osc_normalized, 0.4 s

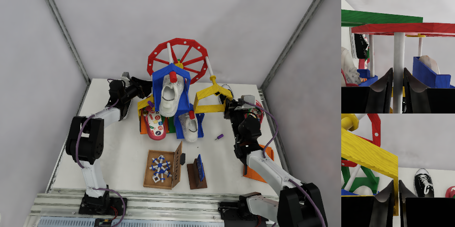R 405 -225 281, 98 13 15, 13 -99 -2, 5. L 510 117 250, 71 -71 1, 3 4 100, 14. Camera -127 33 931, 57 0 -82, 3 -100 3

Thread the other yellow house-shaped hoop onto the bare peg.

[0.058, 0.009, -0.001, 0.000, 0.000, 0.000, 1.00, 0.000, 0.000, 0.000, 0.000, 0.000, 0.000, 1.00]
